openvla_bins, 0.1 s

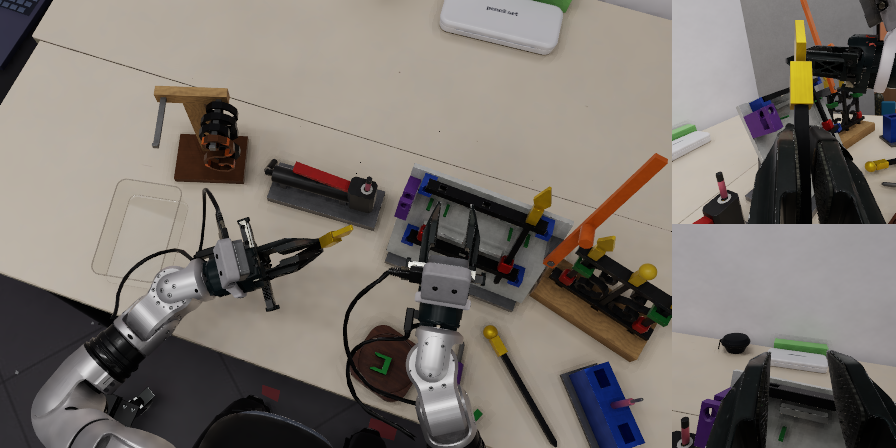R 139 -13 742, 17 -98 14, 97 14 -19, 33. L -28 29 770, 94 -30 -15, 27 94 -20, 8. Camera 922, 0 -36 -93

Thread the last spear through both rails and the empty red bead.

118 132 125 133 112 108 90 128 121 124 126 135 115 0
